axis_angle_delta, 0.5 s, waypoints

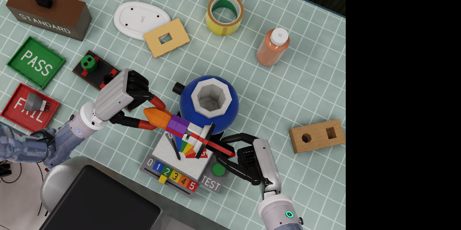R 377 -63 303, 2 100 -1, 87 -2 -49, 25, tips -12 73 144, -28 113 143, -27 76 81, -46 83 80, -63 89 75. L 379 75 302, 0 -100 7, 58 5 81, 33, tips 13 67 143, 28 117 141, 26 80 79, 43 81 74, 61 89 69. Camera 230 -36 1109, 19 10 -98, 47 -88 0

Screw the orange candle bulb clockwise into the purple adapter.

right position: 0.0 0.0 -0.1; rotation: -0.03 1.00 0.05 15.4; gripper: 0.0; thumb: 0.0 -0.1 0.0; index: 0.0 -0.1 0.0
left position: 0.0 0.0 0.0; rotation: 0.13 -0.99 -0.09 2.5; gripper: 0.0; thumb: 0.0 0.0 0.0
